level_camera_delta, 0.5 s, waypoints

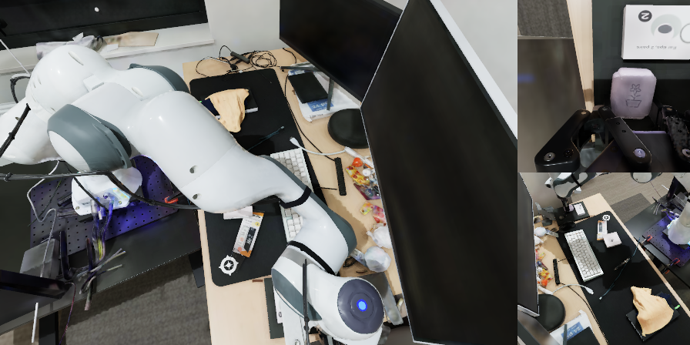R 146 739 11, 0 100 0, -9 1 100, 49. Camera 766, -1 86 51, 100 1 0

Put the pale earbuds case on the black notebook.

R498499501500500501516
